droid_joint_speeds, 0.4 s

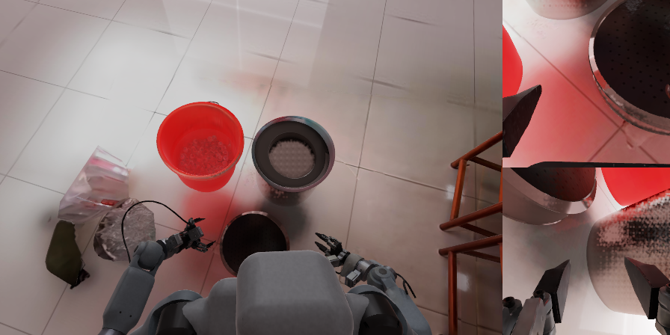R joints -108 48 30 100 -51 31 2, 272 -231 179, 63 60 -49, 60 4 80, 49. L joints 98 -41 -34 -107 -8 3 43, 318 221 214, 42 -63 -66, -88 -45 -14, 101. Camera 43 53 1464, 41 -1 -91, -3 -100 0

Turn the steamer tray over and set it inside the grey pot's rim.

[0.22, -0.20, -0.34, -0.17, -0.68, -0.02, 0.48, 0.64, -0.45, 0.10, 0.43, 0.29, 0.24, -0.07, 0.28, 0.00]
